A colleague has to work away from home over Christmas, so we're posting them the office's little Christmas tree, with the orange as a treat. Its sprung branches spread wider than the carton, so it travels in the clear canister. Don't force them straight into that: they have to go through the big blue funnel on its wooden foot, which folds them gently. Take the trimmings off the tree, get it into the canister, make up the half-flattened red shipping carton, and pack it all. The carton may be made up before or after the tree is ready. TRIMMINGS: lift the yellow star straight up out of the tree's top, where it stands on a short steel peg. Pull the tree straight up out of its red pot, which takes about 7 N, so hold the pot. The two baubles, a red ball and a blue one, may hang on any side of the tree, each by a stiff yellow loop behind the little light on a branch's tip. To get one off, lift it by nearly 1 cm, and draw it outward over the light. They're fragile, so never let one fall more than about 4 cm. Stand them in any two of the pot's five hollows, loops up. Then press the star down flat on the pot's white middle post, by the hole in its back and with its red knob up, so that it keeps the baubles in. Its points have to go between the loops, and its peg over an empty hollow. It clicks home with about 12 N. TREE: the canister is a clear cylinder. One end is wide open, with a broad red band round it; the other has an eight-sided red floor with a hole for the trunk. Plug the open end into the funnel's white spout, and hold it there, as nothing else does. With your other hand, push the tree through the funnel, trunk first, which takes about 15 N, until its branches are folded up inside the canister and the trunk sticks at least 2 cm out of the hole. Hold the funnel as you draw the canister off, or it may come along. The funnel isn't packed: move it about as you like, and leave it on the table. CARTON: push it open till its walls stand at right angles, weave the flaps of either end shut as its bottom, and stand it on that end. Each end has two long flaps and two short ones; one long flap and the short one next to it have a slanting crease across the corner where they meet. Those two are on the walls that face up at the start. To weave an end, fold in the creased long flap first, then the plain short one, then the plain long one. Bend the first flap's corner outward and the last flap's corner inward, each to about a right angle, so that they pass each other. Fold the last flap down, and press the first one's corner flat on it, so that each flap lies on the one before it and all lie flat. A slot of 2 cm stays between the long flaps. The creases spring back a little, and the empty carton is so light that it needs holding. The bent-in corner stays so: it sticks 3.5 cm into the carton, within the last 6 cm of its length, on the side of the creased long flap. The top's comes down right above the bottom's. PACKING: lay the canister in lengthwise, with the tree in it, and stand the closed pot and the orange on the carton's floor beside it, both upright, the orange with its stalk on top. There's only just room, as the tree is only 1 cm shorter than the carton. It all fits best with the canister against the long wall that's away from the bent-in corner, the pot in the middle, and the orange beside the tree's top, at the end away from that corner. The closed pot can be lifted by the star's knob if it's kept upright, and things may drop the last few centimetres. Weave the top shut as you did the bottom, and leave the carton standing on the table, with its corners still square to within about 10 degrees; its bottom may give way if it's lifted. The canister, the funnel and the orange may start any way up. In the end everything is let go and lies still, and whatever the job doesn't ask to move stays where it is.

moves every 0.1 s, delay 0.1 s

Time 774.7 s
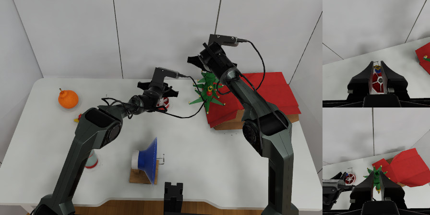C552 R548682438517577562597497476013 L502721454518552583596509473018

L506509496
L506509496
L506509496
L506509496499503501500
L506509496
L506510496
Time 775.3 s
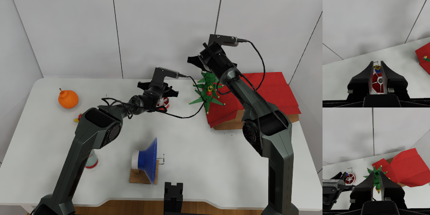C552 R548682438517577562597497476013 L502721454518552583596509473018

L506510495498502501500
L506510495498502501500
L506510495498502501500
L506510495498503501500
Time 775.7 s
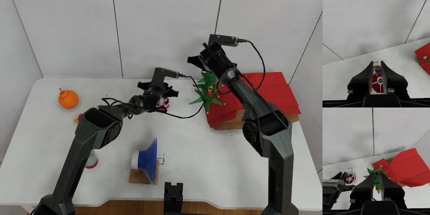C552 R548682438517577562597497476013 L502721454518552583596508473018

L506509496498503501500
L506512495498503501500
L506515495499502501500
L506517495
L506518495
